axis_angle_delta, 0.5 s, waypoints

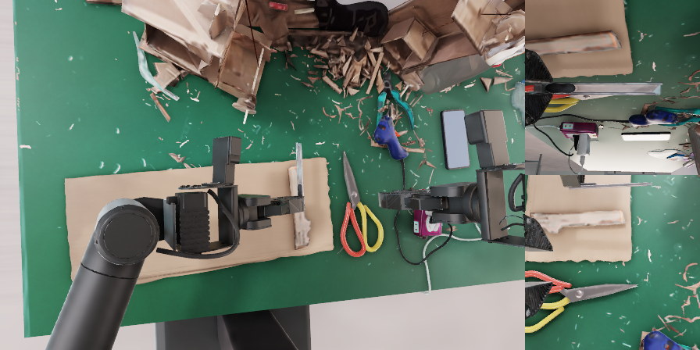R 244 -189 179, -1 15 -99, 8 -99 -15, 31. L 233 -32 90, 4 -87 -49, -1 -49 87, 12. Camera 282 200 695, 1 -26 -97, -1 -97 26

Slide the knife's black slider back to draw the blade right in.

right position: -0.1 -0.4 0.4; rotation: 0.85 0.25 0.47 0.8; gripper: 3.0
left position: 5.0 -0.3 -0.8; rotation: 0.98 -0.09 -0.17 25.1; gripper: 0.0
